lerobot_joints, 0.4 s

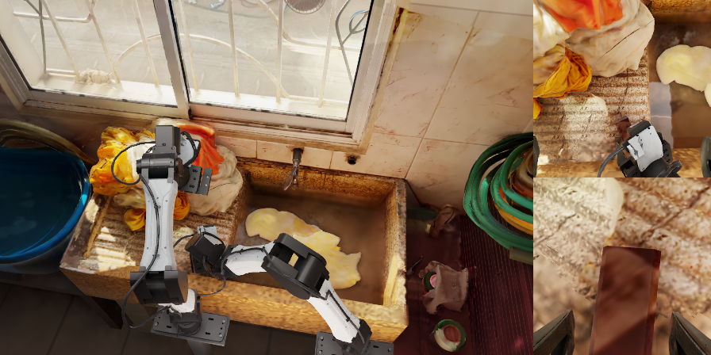R joints 71 125 77 -4 16 40, 215 247 175, 45 45 -77, 48 -85 -22, 61. L joints 12 77 98 -83 6 12, 279 267 486, 48 -1 -88, -3 -100 0, 98. Camera -338 -43 1414, 58 10 -81, 16 -99 0
{"right_j1.pos": 70.9, "right_j2.pos": 125.4, "right_j3.pos": 76.6, "right_j4.pos": -4.2, "right_j5.pos": 15.9, "right_j6.pos": 40.2, "right_grip.pos": 63, "left_j1.pos": 11.7, "left_j2.pos": 77.1, "left_j3.pos": 98.3, "left_j4.pos": -83.1, "left_j5.pos": 6.4, "left_j6.pos": 11.7, "left_grip.pos": 100}

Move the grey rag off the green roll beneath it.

{"right_j1.pos": 70.1, "right_j2.pos": 118.7, "right_j3.pos": 77.6, "right_j4.pos": -8.0, "right_j5.pos": 15.7, "right_j6.pos": 39.8, "right_grip.pos": 63, "left_j1.pos": 11.7, "left_j2.pos": 77.1, "left_j3.pos": 98.3, "left_j4.pos": -83.1, "left_j5.pos": 6.4, "left_j6.pos": 11.7, "left_grip.pos": 100}
